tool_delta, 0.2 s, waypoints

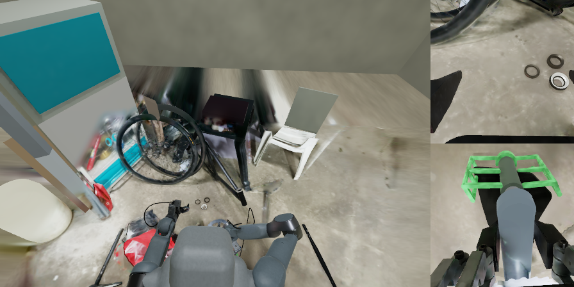R 128 1480 374, 0 100 0, -90 0 -44, 33. L -210 1320 630, 16 59 79, 98 0 -19, 101. Camera 1555, 2 73 68, 100 -3 0

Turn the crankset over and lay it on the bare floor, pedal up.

R500500500500500500467
